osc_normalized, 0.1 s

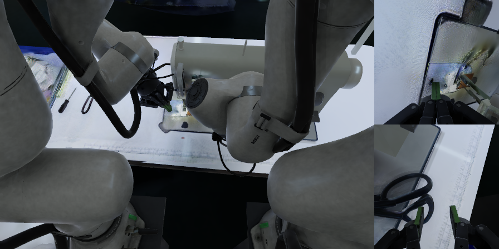R 237 -183 30, 7 -58 -81, -92 -36 18, 45. L 376 113 16, -3 -45 -89, 23 -87 43, 0. Camera -105 0 723, 51 6 -86, 6 -100 -3

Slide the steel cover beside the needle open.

[0.000, 0.000, 0.000, 0.000, 0.000, 0.000, 0.01, 0.000, 0.002, 0.001, 0.000, 0.000, 0.000, 1.00]
